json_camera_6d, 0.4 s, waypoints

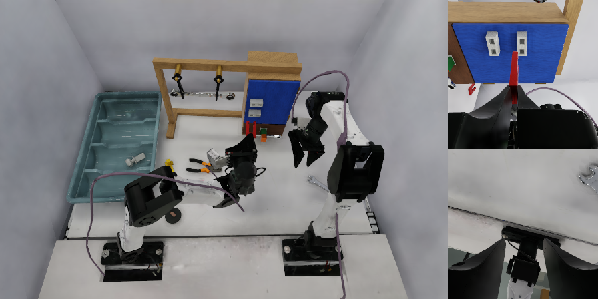R 274 47 902, -21 65 73, 96 0 28, 47. L 84 -40 872, -8 -84 53, 1 -53 -85, 8. Camera 942, 1 -53 -85
{"right": {"position": [0.274, 0.047, 0.902], "rotation": [-0.178, -0.761, 0.624, 0.960, 0.004, 0.279], "gripper": 0.047}, "left": {"position": [0.084, -0.040, 0.872], "rotation": [-0.996, 0.066, -0.053, 0.010, -0.532, -0.847], "gripper": 0.008}}

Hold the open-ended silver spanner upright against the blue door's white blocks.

{"right": {"position": [0.330, 0.068, 0.933], "rotation": [-0.498, -0.609, 0.618, 0.867, -0.358, 0.346], "gripper": 0.043}, "left": {"position": [0.080, -0.041, 0.876], "rotation": [-0.991, 0.125, -0.053, -0.022, -0.530, -0.848], "gripper": 0.000}}
